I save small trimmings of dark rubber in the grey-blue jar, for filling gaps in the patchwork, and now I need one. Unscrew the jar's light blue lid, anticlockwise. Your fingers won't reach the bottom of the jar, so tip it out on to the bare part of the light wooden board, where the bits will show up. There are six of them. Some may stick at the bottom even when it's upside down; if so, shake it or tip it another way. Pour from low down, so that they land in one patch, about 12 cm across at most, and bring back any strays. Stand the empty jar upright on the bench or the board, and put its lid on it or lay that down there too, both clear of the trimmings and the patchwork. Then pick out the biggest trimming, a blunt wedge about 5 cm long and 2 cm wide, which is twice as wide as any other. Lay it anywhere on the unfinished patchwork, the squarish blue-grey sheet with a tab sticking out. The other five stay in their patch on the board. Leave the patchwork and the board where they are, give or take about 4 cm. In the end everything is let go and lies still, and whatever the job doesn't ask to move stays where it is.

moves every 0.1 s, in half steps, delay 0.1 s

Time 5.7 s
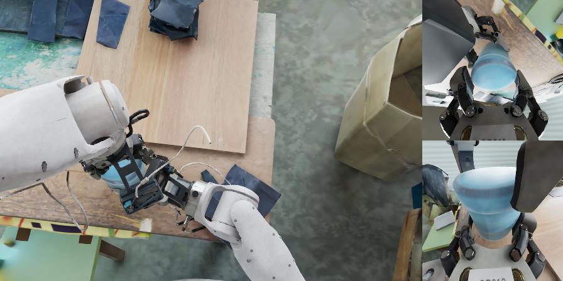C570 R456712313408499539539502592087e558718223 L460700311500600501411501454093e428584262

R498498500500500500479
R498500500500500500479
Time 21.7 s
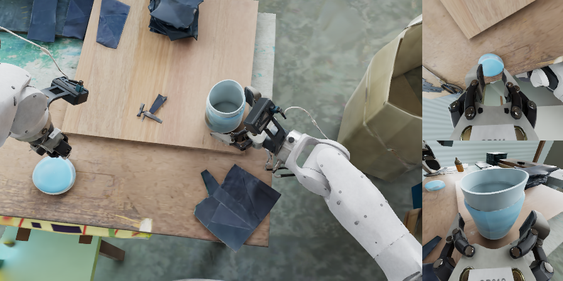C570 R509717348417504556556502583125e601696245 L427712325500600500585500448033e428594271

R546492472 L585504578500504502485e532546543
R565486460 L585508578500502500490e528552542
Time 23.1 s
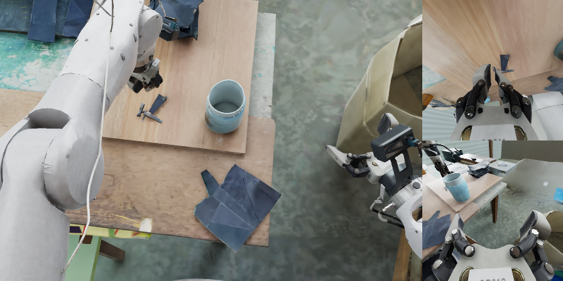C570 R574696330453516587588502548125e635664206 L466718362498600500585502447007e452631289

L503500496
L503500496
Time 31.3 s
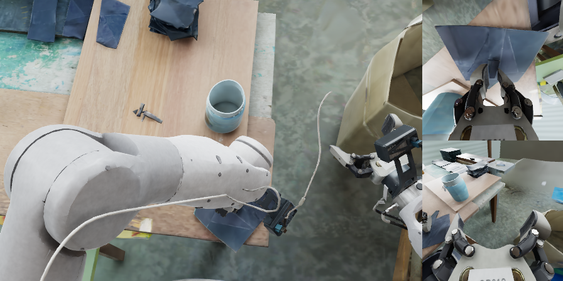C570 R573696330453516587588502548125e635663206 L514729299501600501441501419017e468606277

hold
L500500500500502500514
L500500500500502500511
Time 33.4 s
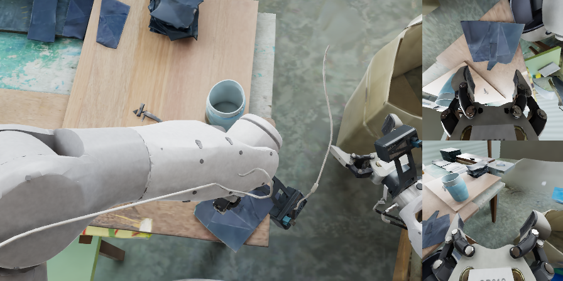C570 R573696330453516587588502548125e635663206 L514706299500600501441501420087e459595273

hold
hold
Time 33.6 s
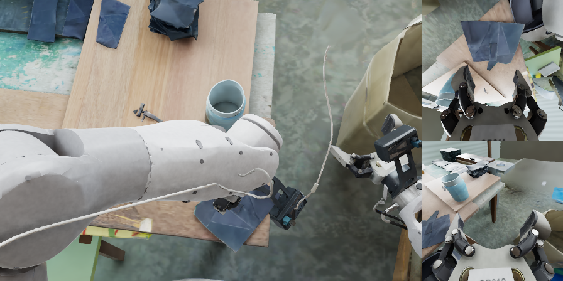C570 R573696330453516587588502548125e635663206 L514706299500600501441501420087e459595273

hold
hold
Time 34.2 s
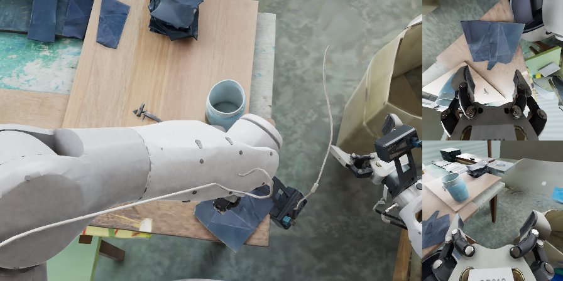C570 R573696330453516587588502548125e635663206 L514706299500600501441501420087e459595273

hold
hold
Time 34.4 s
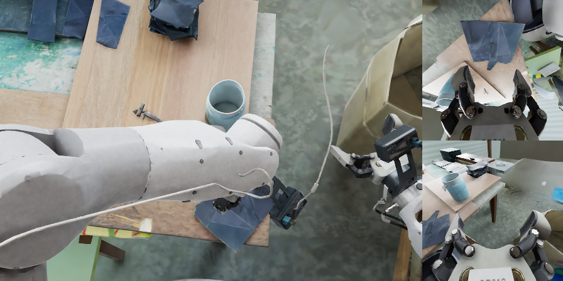C570 R573696330453516587588502548125e635663206 L514706299500600501441501420087e459595273

done
